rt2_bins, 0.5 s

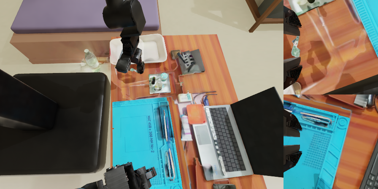R 346 -272 124, 25 0 -97, -92 -31 -24, 17. L 303 227 49, 0 0 -100, -94 33 0, 47. Camera 335 -202 714, 1 39 -92, 100 -3 0

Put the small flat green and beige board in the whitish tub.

0 128 128 128 128 128 128 200 139 156 166 129 128 161 142
